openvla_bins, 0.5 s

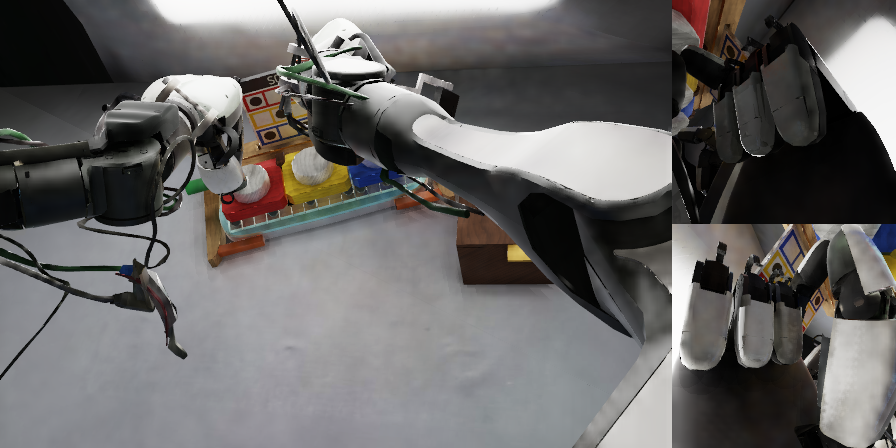R 32 -92 877, -2 67 74, 33 70 -63, 0, tips 40 86 64, 41 61 70, 22 76 5, 36 77 -8, 48 76 -26. L -108 -54 890, 68 37 63, -11 -80 59, 0, tips 36 -79 60, 36 -52 62, 23 -70 6, 37 -68 -8, 51 -65 -21. Camera 719, -22 -59 -77

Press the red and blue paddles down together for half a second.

130 134 135 128 128 128 0 128 128 128 128 128 128 128 128 128 128 128 128 128 128 128 130 133 135 128 128 128 0 128 128 128 128 128 128 128 128 128 128 128 128 128 128 128
